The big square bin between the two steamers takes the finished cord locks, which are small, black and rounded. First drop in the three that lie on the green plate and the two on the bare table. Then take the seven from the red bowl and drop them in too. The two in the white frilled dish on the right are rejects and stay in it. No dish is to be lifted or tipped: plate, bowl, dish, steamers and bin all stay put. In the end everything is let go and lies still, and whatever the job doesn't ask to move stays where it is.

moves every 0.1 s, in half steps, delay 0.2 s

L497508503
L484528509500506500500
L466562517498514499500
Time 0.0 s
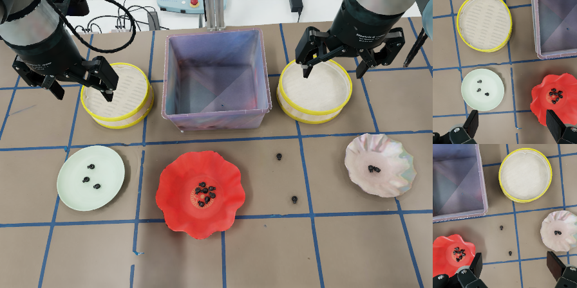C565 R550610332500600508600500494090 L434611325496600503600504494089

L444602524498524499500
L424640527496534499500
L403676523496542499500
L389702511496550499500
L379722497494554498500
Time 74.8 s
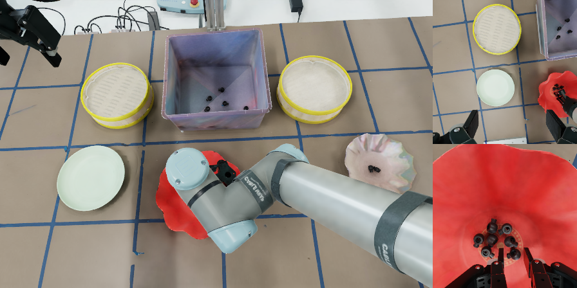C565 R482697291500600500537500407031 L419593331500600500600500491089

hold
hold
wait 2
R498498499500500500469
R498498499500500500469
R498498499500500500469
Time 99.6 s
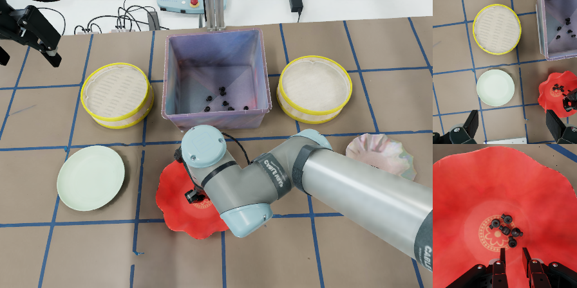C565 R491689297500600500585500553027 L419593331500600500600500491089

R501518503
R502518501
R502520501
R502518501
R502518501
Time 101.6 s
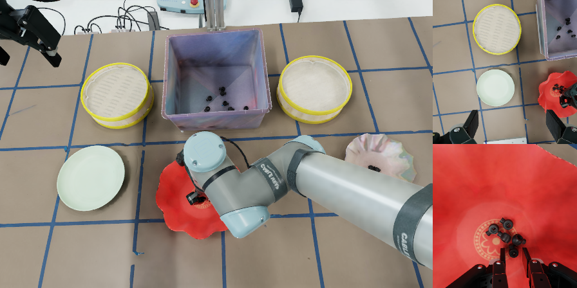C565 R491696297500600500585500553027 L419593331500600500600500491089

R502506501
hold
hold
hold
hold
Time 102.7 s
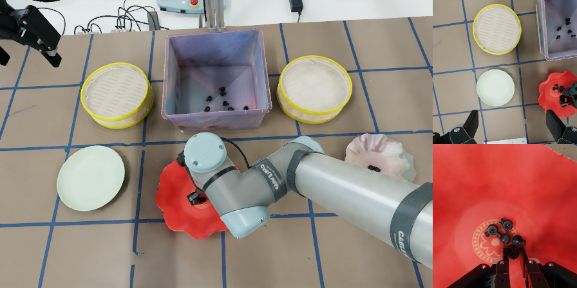C565 R491697297500600500585500553014 L419593331500600500600500491089

R502430529500500500486
R503394555502500501486
R506370581
R509356602
R507386584
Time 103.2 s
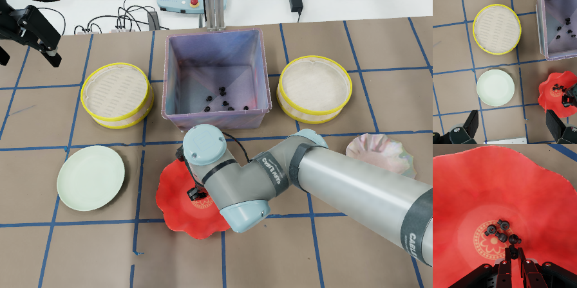C565 R492689301500600500585500553014 L419593331500600500600500491089

R508386593
R509386602
R509380617
R511372630
R510402602
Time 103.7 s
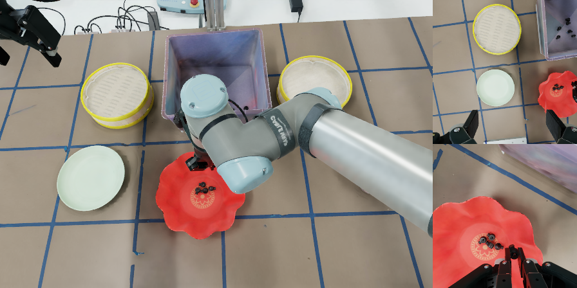C565 R493669318500600500585500553014 L419593331500600500600500491089

R511402607
R511402613
R509406611
R510412604
R507430582
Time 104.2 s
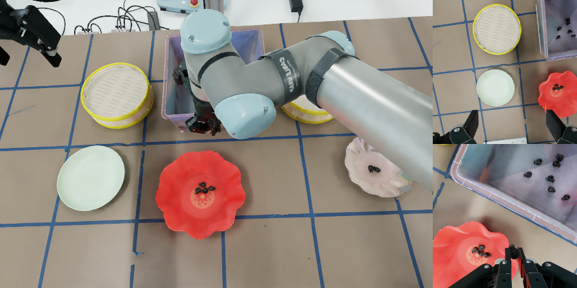C565 R494653335500600501585500553014 L419593331500600500600500491089

R504448562
R502466539
R502480522
R502490511
R500494506
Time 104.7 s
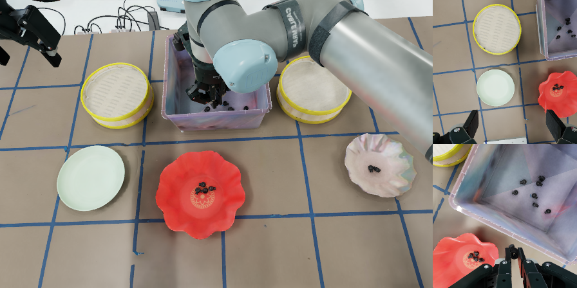C565 R495646343500600501585500553014 L419593331500600500600500491089

R501498503
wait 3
R499516521
R497558570
R499620632
R504686688
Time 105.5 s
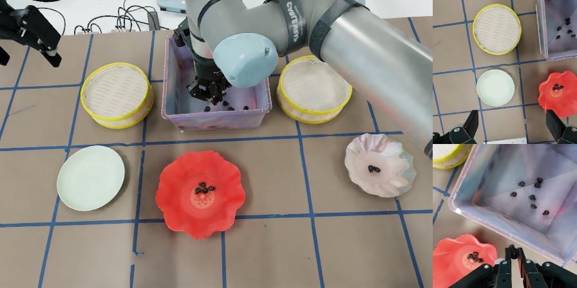C565 R495648347500600500585500553014 L419593331500600500600500491089

R505664662
R515698675
R522704662
R519664625
R520638600
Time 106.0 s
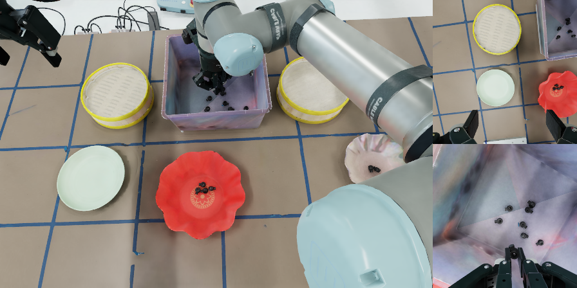C565 R496671370500600500585500553014 L419593331500600500600500491089

R513590561
R508556535
R506530519
R503516510
R500508504
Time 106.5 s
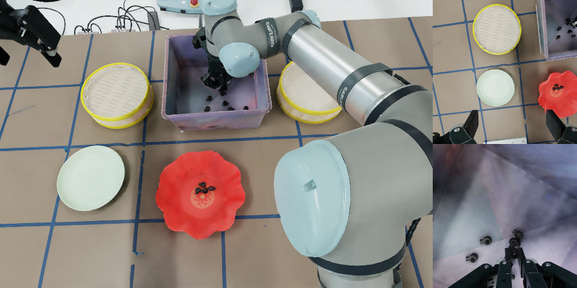C565 R498688382500600500585500553014 L419593331500600500600500491089

R499504502
hold
hold
hold
hold
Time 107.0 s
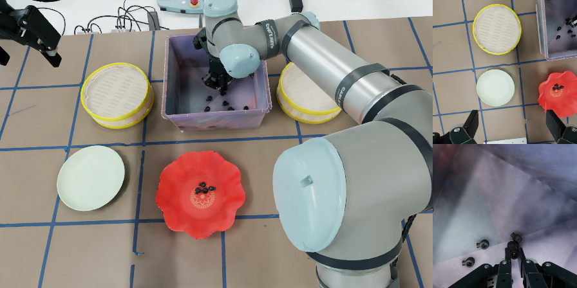C565 R498689382500600501585500553014 L419593331500600500600500491089

R500498500500500500518
R500496500500500500518
R499482497500496500518
R500468496500492500518
R497428473500484500516
R494388453500478500500
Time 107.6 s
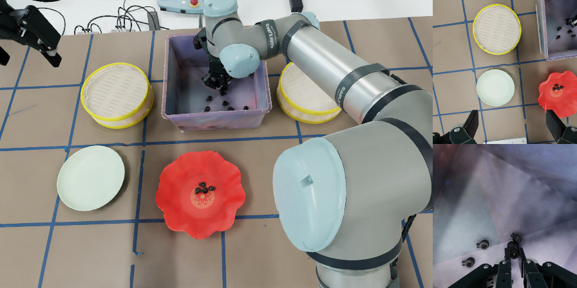C565 R499688382500600500584500554031 L419593331500600500600500491089

R490366424500472500500
R489356400500470500500
R491388415500476500500
R492392403500474500500
R491392394500474500500
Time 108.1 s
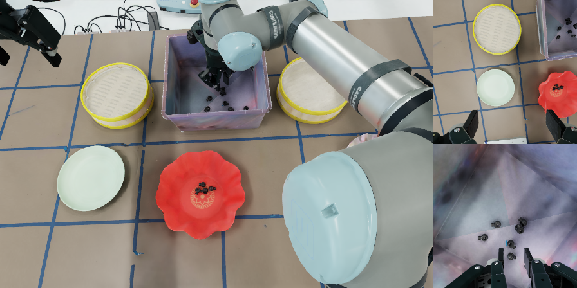C565 R497670372500600500577500564032 L419593331500600500600500491089

R489388376500472500500
R486382362500470500500
R491408389500476500500
R489410382500474500500
R488408378500474500500
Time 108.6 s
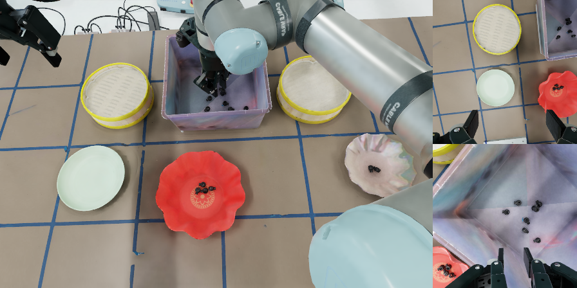C565 R495656357500600500568500573032 L419593331500600500600500491089

R490414381500472500500
R490420385500470500500
R494438410498476499500
R496454432498482499500
R497470456500490500500
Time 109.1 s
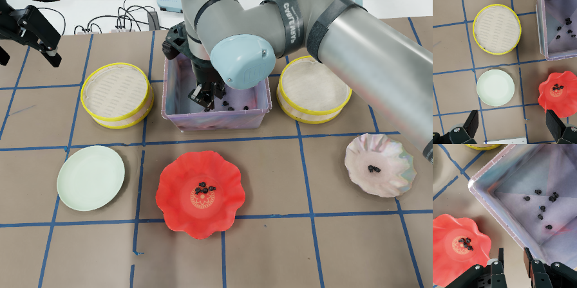C565 R494643339500600500556500583032 L419593331500600500600500491089

R499482474
R499490485
R499494491
R500496494
R500498496
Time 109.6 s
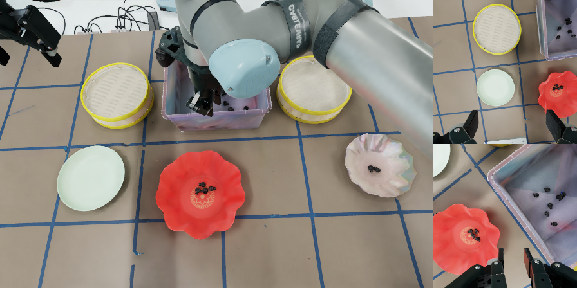C565 R493640335500600500553500585032 L419593331500600500600500491089

R501498498
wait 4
R497516497498494499500
R488556481500480500500
R479612454500460500500
R471672418498438499500
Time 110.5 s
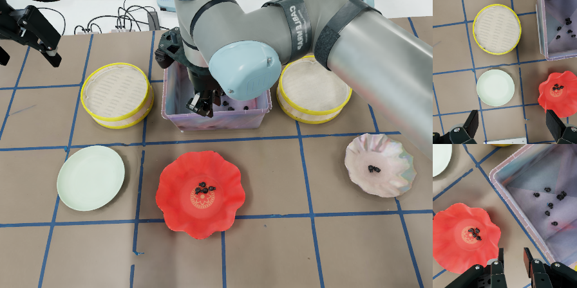C565 R493640334499600500552500585032 L419593331500600500600500491089

R472718382498420499500
R479680398498432499500
R487690377500426500500
R497684366500426500500
R504674360500428500500
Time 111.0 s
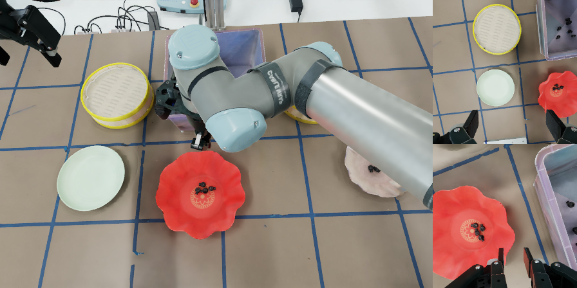C565 R489668320499600500518500598032 L419593331500600500600500491089

R507642379500440500500
R508598411500458500500
R508560445500474500500
R505532470501486498500
R504518484499494497500
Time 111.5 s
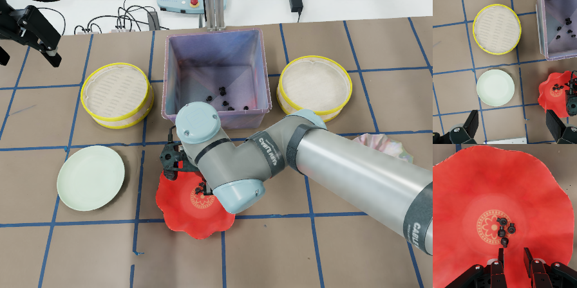C565 R490686304499600500491500600032 L419593331500600500600500491089

R501510492
R501506496
R501504498
hold
hold
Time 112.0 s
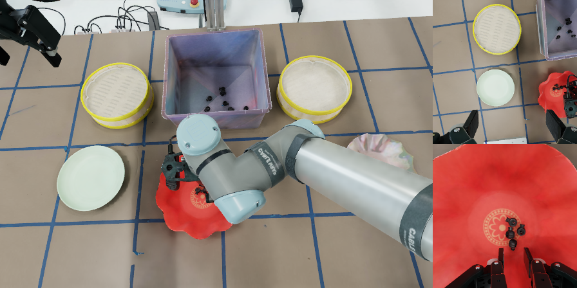C565 R490689302500600500488500599032 L419593331500600500600500491089

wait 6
R498506499501502503500
R497512501
R497514501501504503500
R498518499
R499520497
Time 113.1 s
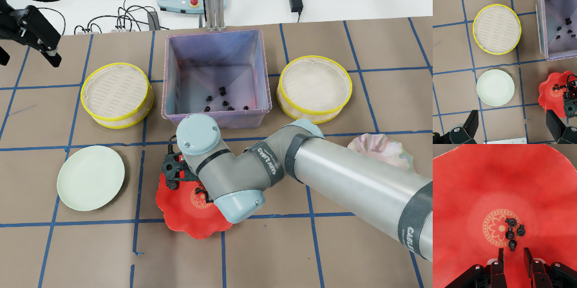C565 R490689303500600500489500599032 L419593331500600500600500491089

R501520498
R501520498
R501520498
R501518498
R501516498
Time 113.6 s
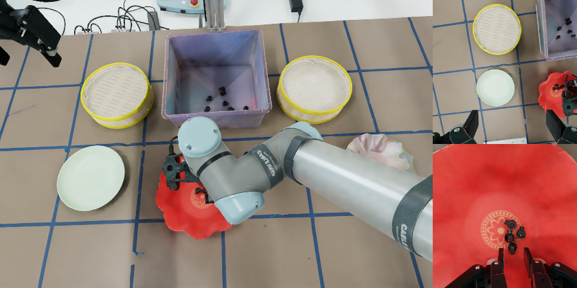C565 R489692303499600500490500599032 L419593331500600500600500491089

R501514498
R501514498
R501512498
R501512496
R501512496
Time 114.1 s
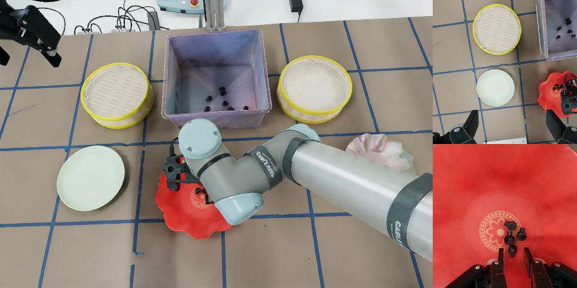C565 R489693303499600500490500599032 L419593331500600500600500491089

R501512496
R501512498
R501512498
R501512498
R501512498
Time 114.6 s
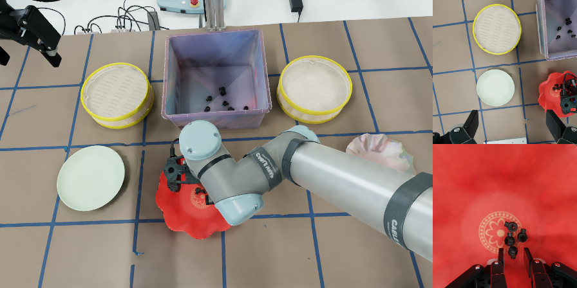C565 R489695303499600500490500600032 L419593331500600500600500491089

R501510498
R501510496
R501510496
R501508496
R501506498
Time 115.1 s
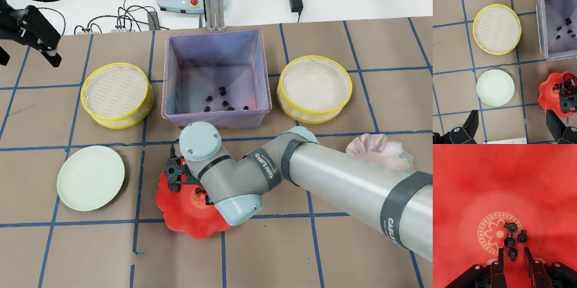C565 R489696303499600500490500600032 L419593331500600500600500491089

R501504498
R501504498
R501504498
hold
hold
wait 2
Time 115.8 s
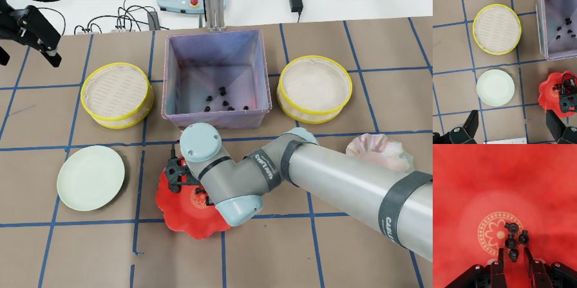C565 R490697303499600500490500600031 L419593331500600500600500491089

hold
R500498500500500500469
R500498500500500500469
R500498500500500500469
hold
R501484503500500500477
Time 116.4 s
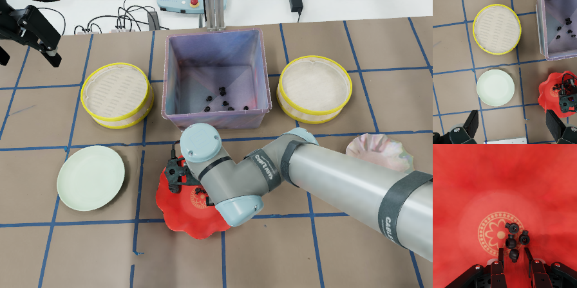C565 R490697303499600500490500600024 L419593331500600500600500491089

R500470504500500500486
R499434525500500500486
R499400547500500500486
R499378570
R498366589
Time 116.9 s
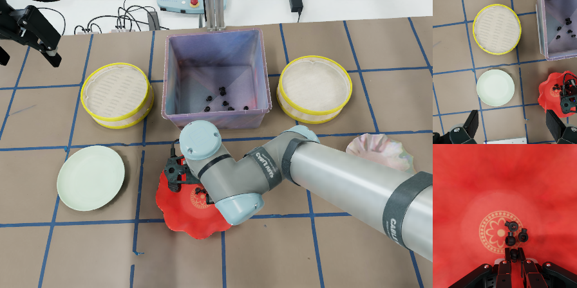C565 R490692304500600500490500599014 L419593331500600500600500491089

R500362603
R500364613
R500366620
R500370624
R500374629
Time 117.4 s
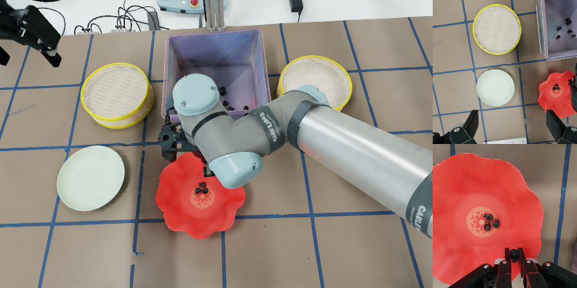C565 R489671320500600500490500599014 L419593331500600500600500491089

R502378631
R502394618
R501408605
R502432580
R501450558
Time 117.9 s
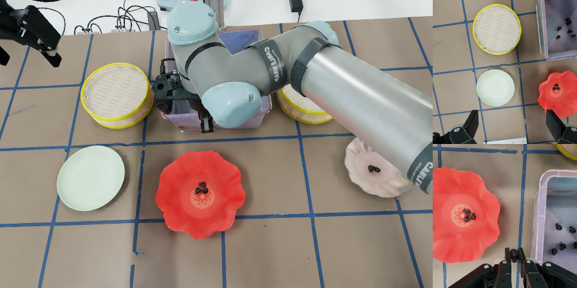C565 R489655337499600500490500599014 L419593331500600500600500491089

R501470537
R500484522
R499492513
R500496506
hold
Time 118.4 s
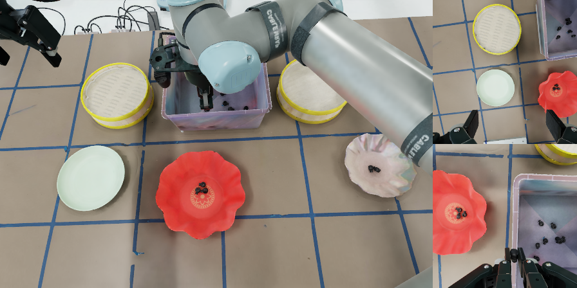C565 R489649344499600500490500599014 L419593331500600500600500491089

hold
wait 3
R497516518
R492554572
R487610641
R489670705
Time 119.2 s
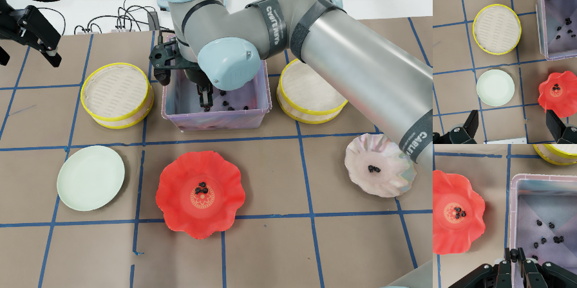C565 R489650345500600500490500599014 L419593331500600500600500491089

R493652677
R501684691
R510692677
R508654636
R510632609
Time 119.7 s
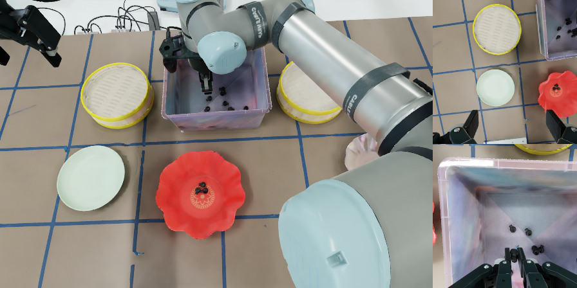C565 R488672372500600500490500599014 L419593331500600500600500491089

R509586567
R506552541
R502528522
R502512511
R500506504
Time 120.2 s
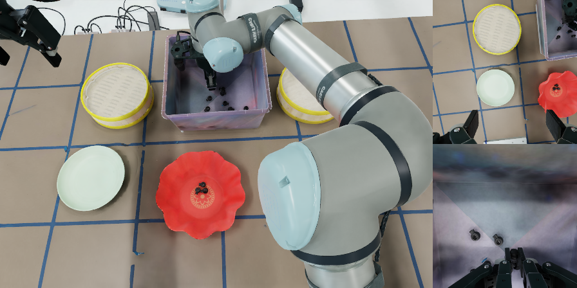C565 R489688385500600500490500599014 L419593331500600500600500491089

hold
hold
hold
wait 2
R500498500500500500518
R500496500500500500518
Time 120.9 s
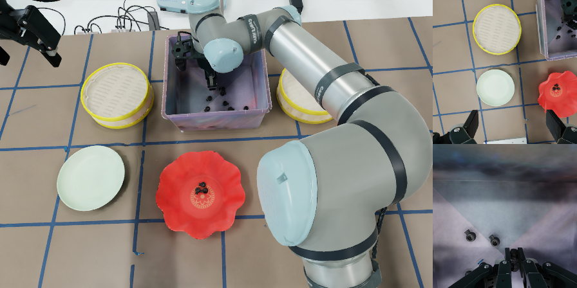C565 R489689386499600500490500599014 L419593331500600500600500491089

R499484497500502500518
R500470496500506500518
R498434471500510500516
R498398450500516500500
R496376421500518500500
